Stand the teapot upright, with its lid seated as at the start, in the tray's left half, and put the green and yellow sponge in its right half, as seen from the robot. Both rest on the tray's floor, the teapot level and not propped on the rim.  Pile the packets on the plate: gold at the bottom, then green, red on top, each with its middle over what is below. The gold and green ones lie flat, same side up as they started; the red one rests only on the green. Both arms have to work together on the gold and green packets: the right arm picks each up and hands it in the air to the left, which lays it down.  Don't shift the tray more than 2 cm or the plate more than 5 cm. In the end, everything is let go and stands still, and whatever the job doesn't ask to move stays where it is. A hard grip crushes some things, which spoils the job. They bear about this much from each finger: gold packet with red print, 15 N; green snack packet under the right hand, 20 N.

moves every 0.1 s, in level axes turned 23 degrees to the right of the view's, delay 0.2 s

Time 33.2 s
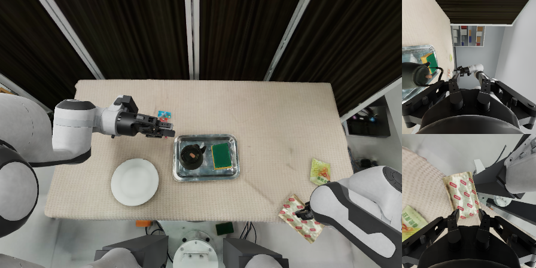C582 R608760267481596478444471423050e615614202 L482719280597500523500400500049e454624201

R540494492487517531500
R548496493486515528500
R553500493484515526500e593545499
R554506491482516529500e636567463
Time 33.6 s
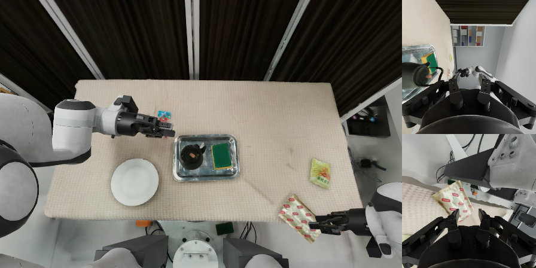C582 R618756261443579477445442440050e616615210 L482719280597500523500400500049e454624201

R545514489483522536500e680584421
R539515492485531545500e711596382
R534515498489540550500e724604351
R532516503490547553500e726613328
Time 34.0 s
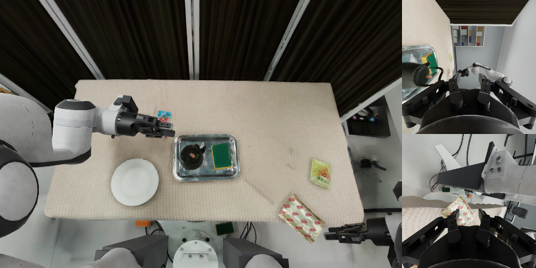C582 R629758256438571466445430454050e605619237 L482719280597500523500400500049e454624201

R526523507491553555500e719623312
R519530511491556555500e707632300
R513536514492559555500e690639289
R509540518493561555500e671645279
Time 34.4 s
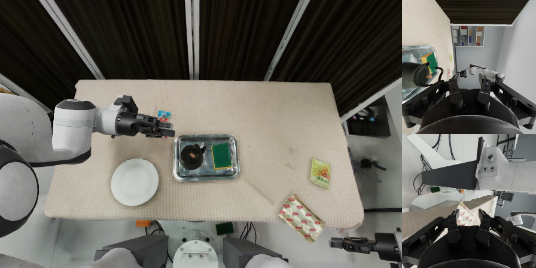C582 R634760252423558472449419470050e620625243 L482719280597500523500400500049e454624201

R508536523496558551500e647642277
R509531529499556546500e620637278
R513519535503549538500e592622292
R518508541507543530500e565604312
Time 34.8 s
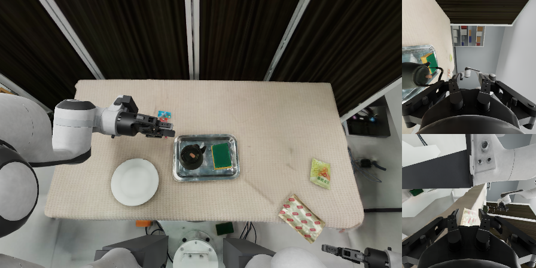C582 R633771246406533491467406499050e649640232 L482719280597500523500400500049e454624201

R524499544510536522500e541586339
R529493542511529514500e521567372
R530491535510521508500e507547409
R523492525508513504500
